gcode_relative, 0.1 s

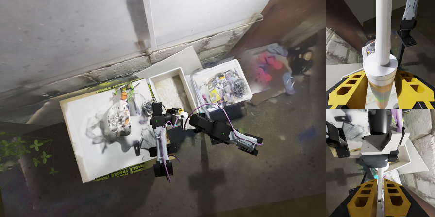R 184 32 331, 27 34 -90, 96 -18 22, 8. L 218 68 230, -2 -86 -51, -96 16 -24, 46. Camera 227 183 1367, 5 -1 -100, -20 -98 0

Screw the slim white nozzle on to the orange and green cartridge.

T1 G91 G1 X-1.0 Y-1.0 Z2.9 A-0.4 B-1.2 C2.4 S0.0
T2 G91 G1 X0.3 Y-0.3 Z0.6 A0.0 B0.0 C0.0 S0.0
